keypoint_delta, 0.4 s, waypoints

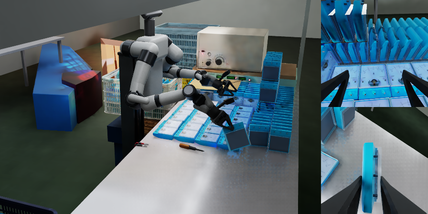R 327 667 1545, 74 65 -16, 6 -30 -95, 31. L 446 669 2093, 85 36 -37, -40 0 -92, 89. Base. Camera 835, 0 34 94, 100 0 0

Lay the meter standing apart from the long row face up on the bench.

R436516466515476496522486562 L500500500500500500500500500 B500500500
